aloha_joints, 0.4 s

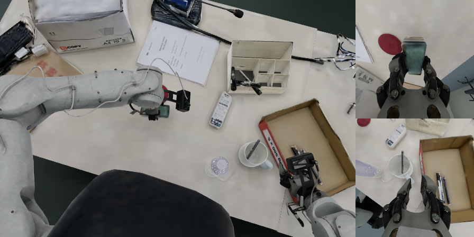R joints -13 16 -12 -124 -20 -9 13, 341 -338 147, 61 41 -68, 54 -84 -2, 25. L joints 3 -58 9 -91 15 -15 -73, 404 127 94, 0 0 -100, -97 -24 0, 39. Camera 191 -23 1012, 22 7 -97, 29 -96 0
[0.060, -1.020, 0.160, -1.591, 0.258, -0.258, -1.269, 0.33, -0.228, 0.284, -0.214, -2.169, -0.348, -0.157, 0.229, 0.21]

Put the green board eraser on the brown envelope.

[0.045, -0.663, 0.161, -1.748, 0.228, -0.212, -1.254, 0.00, -0.147, -0.050, -0.003, -1.790, -0.202, -0.307, 0.916, 0.21]
